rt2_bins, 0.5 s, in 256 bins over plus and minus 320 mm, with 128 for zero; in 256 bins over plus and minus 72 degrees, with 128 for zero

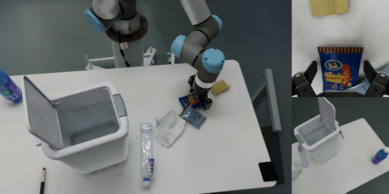R 305 473 7, 0 0 -100, 72 69 0, 87. Camera 849 441 979, -43 -16 -89, -37 93 1

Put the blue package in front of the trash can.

0 128 128 128 128 128 128 118
